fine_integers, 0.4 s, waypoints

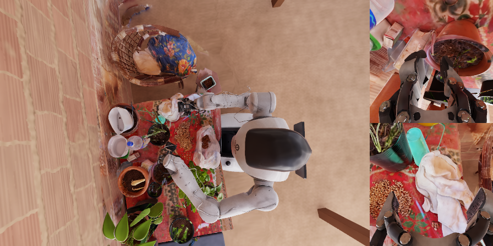R 456 -248 177, 80 11 -59, 14 -99 0, 120. L 557 118 190, 35 6 -93, -86 42 -29, 22. Camera 406 -52 1452, 1 -7 -100, -100 -2 0
45561,-24792,17650,-27399,-1960,-13980,12020,55721,11848,18967,-15263,23461,-1980,2184

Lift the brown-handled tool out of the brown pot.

45561,-24792,17650,-27399,-1960,-13980,12020,55779,10082,17540,-14560,23639,-1304,2179
